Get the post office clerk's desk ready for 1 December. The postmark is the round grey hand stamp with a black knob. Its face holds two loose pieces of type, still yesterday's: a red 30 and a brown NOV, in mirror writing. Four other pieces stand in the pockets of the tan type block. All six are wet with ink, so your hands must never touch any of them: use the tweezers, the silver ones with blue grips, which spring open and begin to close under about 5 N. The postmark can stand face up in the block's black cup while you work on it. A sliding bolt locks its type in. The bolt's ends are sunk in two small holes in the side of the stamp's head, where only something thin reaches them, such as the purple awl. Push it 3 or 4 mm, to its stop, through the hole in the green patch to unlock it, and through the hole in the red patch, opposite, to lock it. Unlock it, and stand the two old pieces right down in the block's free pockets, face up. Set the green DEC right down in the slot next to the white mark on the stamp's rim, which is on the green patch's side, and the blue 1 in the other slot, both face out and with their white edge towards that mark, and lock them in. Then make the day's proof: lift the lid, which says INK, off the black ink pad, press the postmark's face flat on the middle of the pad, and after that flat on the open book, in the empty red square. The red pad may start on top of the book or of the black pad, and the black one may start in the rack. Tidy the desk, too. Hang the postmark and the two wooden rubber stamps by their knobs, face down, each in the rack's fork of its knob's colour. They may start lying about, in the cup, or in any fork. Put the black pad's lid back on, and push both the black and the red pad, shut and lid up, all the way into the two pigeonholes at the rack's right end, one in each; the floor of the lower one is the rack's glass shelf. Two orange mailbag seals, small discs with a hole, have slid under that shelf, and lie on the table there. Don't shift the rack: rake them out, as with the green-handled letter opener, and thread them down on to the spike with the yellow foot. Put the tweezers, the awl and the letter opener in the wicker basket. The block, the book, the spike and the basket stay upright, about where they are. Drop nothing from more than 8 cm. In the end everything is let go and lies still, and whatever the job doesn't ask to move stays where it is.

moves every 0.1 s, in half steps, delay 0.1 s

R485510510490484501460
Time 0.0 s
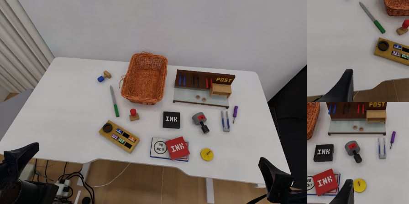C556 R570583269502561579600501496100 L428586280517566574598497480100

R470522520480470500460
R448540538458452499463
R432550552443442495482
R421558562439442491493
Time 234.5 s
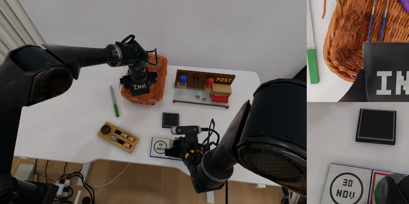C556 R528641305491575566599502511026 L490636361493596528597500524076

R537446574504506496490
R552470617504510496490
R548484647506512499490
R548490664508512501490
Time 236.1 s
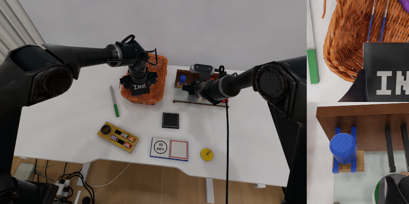C556 R551641364505575566600501491026 L490636361493596528597500524076

R503480512
R501482508
R501486506
R500490504
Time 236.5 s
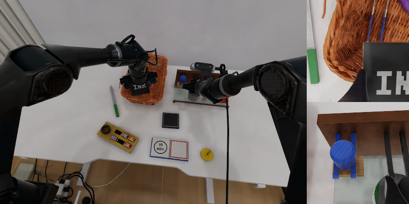C556 R551640365505574567600501491026 L490636361493596528597500524076

R500496502
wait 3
R500498502
R502498504
R503498506
R503500506
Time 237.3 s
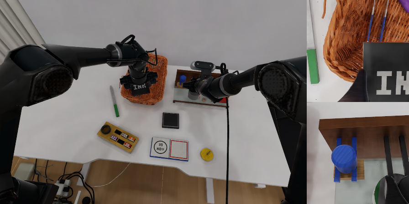C556 R552639366505573568600501491026 L490636361493596528597500524076

R501500506
R501502506
R501504506
R501508506
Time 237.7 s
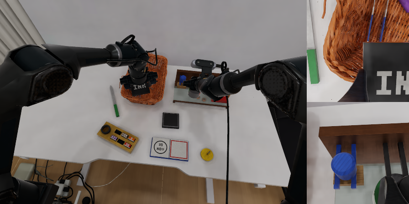C556 R552637368505572569600501491026 L490636361493596528597500524076

R500510504
R500512504
R500514502
R500514504
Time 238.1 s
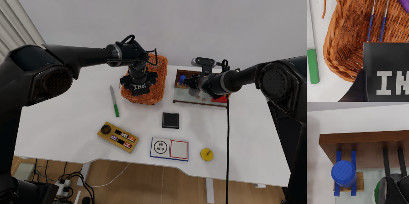C556 R552637370505572570600501491026 L490636361493596528597500524076

R501514508
R499514512
R502516520
R503518528498500498490
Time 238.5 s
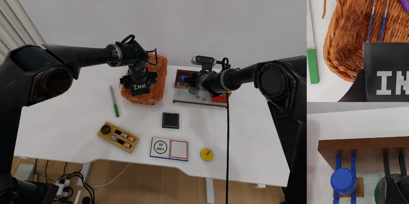C556 R553637372505572570600501491026 L490636361493596528597500524076

R502524520
R501528510
R498526500
R498518498
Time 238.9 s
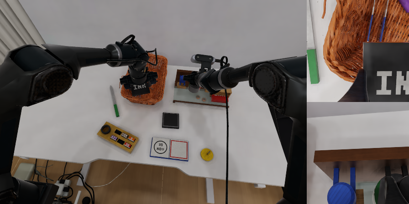C556 R553639376506572569600501490026 L490636361493596528597500524076

R498512496
R498510498
R498510498
R498510498
R498508496
R498506498
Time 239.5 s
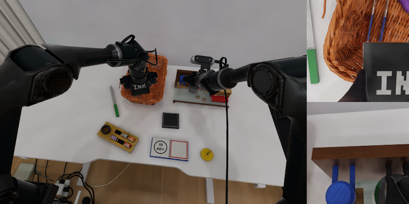C556 R553640376506572569600500491026 L490636361493596528597500524076

R498504498
R500504498
hold
hold
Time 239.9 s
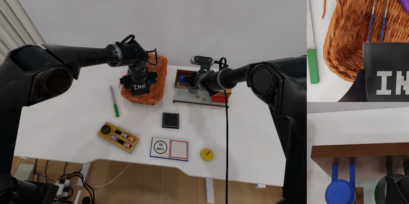C556 R553640375506572569600500491026 L490636361493596528597500524076

hold
hold
R500500498500500500514
R500500498500500500512
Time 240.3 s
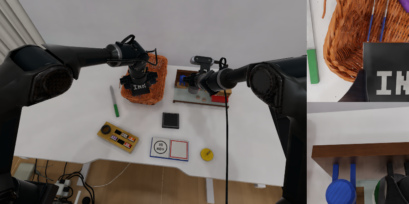C556 R553640375506572569600500491027 L490636361493596528597500524076

R500500500500500500508
hold
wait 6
R499480478 L491496471498502500490
R497460458 L483490440498506498490
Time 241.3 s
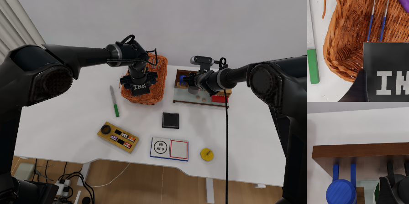C556 R553640375506572569600501491037 L489636360493596528597500524076

R502460419485492506500 L485488389496514498490
R507468392471484509500 L497486357497522494490
R509504372455464526500 L542510364497528492490
R518532365444452539500 L581536382499532490490
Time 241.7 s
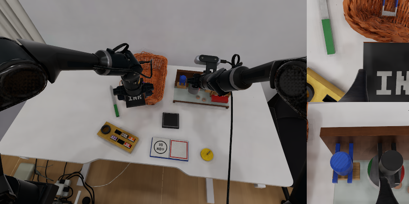C556 R555633361497580560600505498037 L487636339495597524599501515076

R516564367449448560500 L619560434499530490490
R506582366453448576500 L635578470499528492490
R500598379464464589500 L634586506497522494490
R498608385469478596500 L630578523497518494490
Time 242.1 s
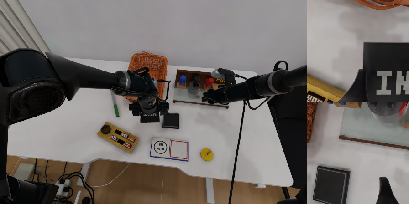C556 R559645341455584531589542515037 L507647332502597523600498500076

R496586414481492579500 L612568527497514494490
R493558444491498561500 L594562525498512498490
R491522477500500536500 L556548512500508502490
R489504493504500520500 L528538501502504504490
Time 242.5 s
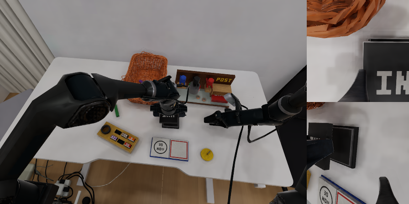C556 R560658328427565522568572511037 L523659337507597522600495493076

R490494499503500510500 L509524493503502506490
R490494501503498508500 L505514495
R490496499501498508500 L504506498
R490496499501498506500 L502502500504502504490
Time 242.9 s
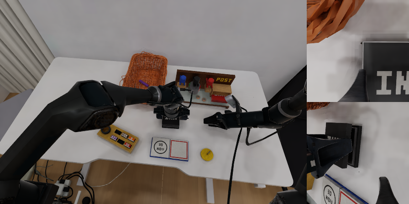C556 R560658329426563523567574512037 L524662336505597523600497493076

R494498497
R496498498
R496500498 L504500498
L504500498
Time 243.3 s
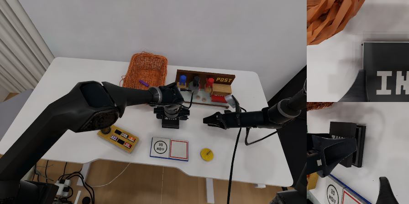C556 R559657329425562523565575512037 L524662337504597524600498492076

L504500498
hold
hold
hold
